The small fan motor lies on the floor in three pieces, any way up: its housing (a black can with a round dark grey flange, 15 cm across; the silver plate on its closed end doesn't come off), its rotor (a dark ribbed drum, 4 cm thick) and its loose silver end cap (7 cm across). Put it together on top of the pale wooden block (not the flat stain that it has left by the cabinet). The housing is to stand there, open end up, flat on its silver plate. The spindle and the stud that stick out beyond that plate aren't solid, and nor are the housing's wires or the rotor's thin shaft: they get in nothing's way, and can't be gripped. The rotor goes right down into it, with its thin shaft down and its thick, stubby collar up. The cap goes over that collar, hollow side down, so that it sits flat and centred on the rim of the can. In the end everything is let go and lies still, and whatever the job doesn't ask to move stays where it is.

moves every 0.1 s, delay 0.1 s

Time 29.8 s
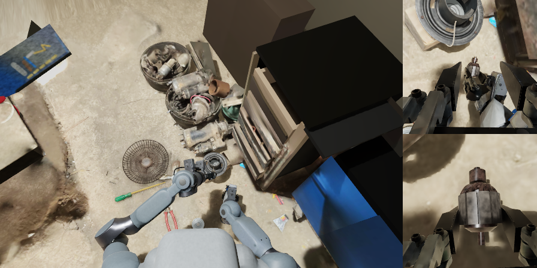C563 R540876345509586550598500482042e581779237 L514816352541584535590456502042e412769272

R501500500500500500487
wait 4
R501492500
R501484500501499500490
R497475504508494502490
R494473504512490503490
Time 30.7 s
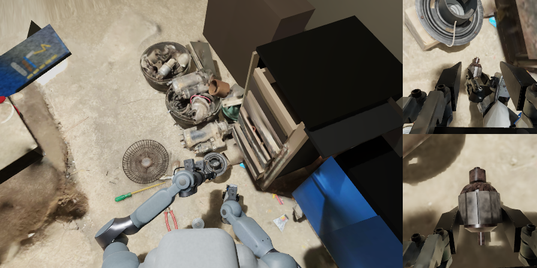C563 R540872345508585552599501484042e584778236 L514816352541584535590456502042e412769272

R492476502515487503490
R487476503517485505490
R488478502517485505490
R489479503517485504490
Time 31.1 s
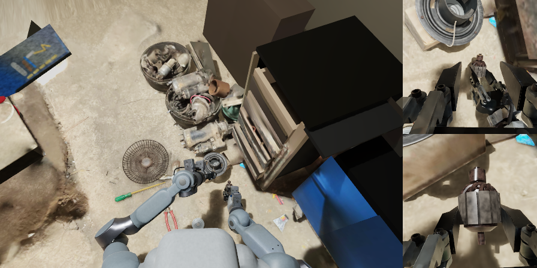C563 R536862348491571570600508504042e596772232 L514816352541584535590456502042e412769272

R487479503517485504490
R488480503517485503490
R488480504517485503490
R488479505516484503490
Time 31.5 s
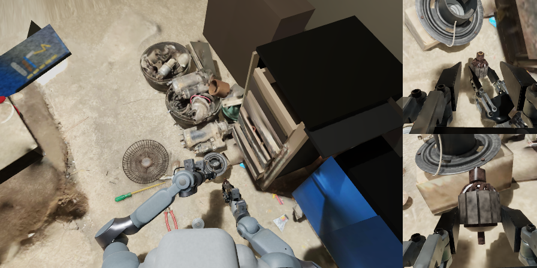C563 R531852350470549582595510528042e604767231 L514816352541584535590456502042e412769272

R488476508517484503490
R488473510518485503490
R488476508516487503490
R489478507514488502490
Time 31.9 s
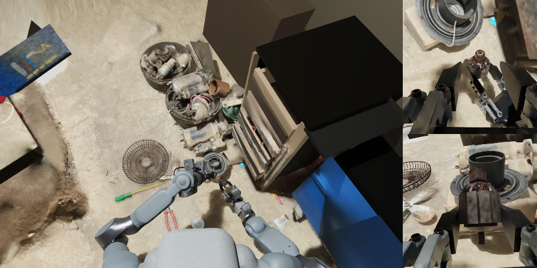C563 R525842352450527582586505551042e606765235 L514816352541584535590456502042e412769272

R492482506511491501490
R494485506509493501490e494505504
R495490504506495501490e492506499
R498493504504498501490
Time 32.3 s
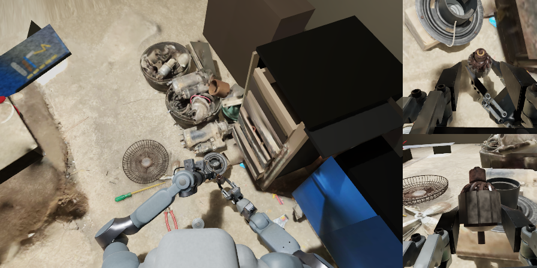C563 R521836353438514577578498562042e605766238 L514816352541584535590456502042e412769272

R499497501
R499498501
R498497501
R498497501
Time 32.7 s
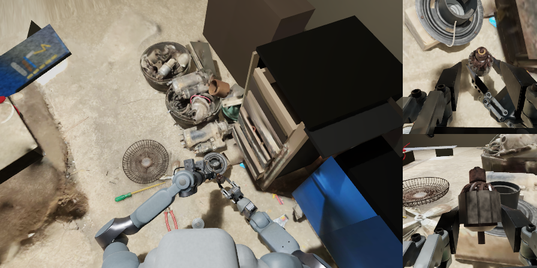C563 R522836354438513577577497563042e604767237 L514816352541584535590456502042e412769272

R498496501
R498496502
R498496502
R498496501
R498496501
R498496502
R498496502
R498496501
R498496501
R498496502
R498496502
R498496501
R498496501
R498496502
R498496502
R498496501
R498496501
R498496502
R498496502
R498496501
R498496501
R498496502 L505507500
R498496501 L510513501
R498496501 L515522501
R498496502 L515527504e505497512
R498496502 L513527506e503495514
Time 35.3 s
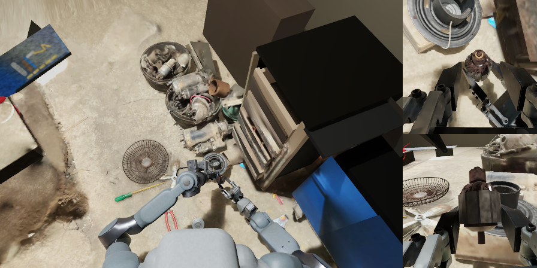C563 R522836354438513577577497563042e604767237 L518821353542584535589455502042e415770272

R498496501 L509523508
R498496501 L507517507
R498496502 L506513504
R498496502 L504507503e499495509
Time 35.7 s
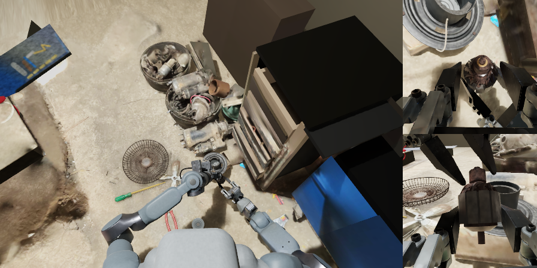C563 R522836354438513577577497563042e604767237 L521829356541584535590456502042e417769276

R498496501 L503504502e496494509
R498496501 L500502502500500500460
R498496502 L500502500500500500460
R498496502 L500501500500500500471
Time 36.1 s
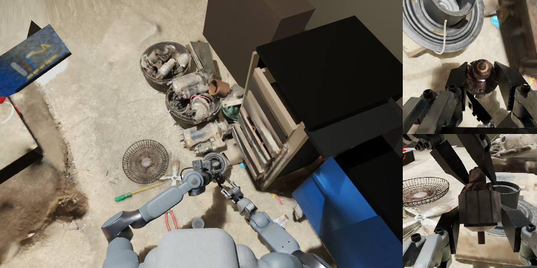C563 R522836354438513577577497563042e604767237 L522830356541584535589455502019e417768278

R498496501 L500501500500500500491
R498496502 L500501500500500500491
R498496502 L500501500500500500491
R498496501
R498496502
R498496502
R498496502
R498496502
R498496502
R498496501
R498496501
R498496501501500501522
R498496501501500501522
